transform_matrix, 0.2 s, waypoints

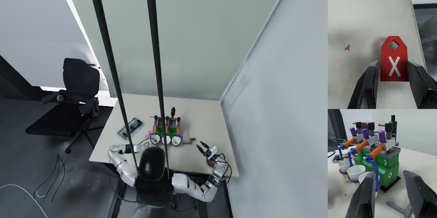R 249 -275 219, 71 70 0, 70 -71 -1, 32. L 181 4 43, -8 -68 -73, -99 10 2, 33. Camera -124 -46 1026, 63 4 -77, 9 -100 2
right matrix: 0.007 0.700 0.714 0.249 -0.009 -0.714 0.700 -0.275 1.000 -0.011 0.001 0.219; gripper: 0.032
left matrix: -0.056 -0.995 -0.084 0.181 -0.725 0.099 -0.682 0.004 0.687 0.023 -0.727 0.043; gripper: 0.033

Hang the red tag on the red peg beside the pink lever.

left matrix: -0.057 -0.995 -0.083 0.181 -0.717 0.099 -0.690 0.002 0.695 0.020 -0.719 0.046; gripper: 0.000
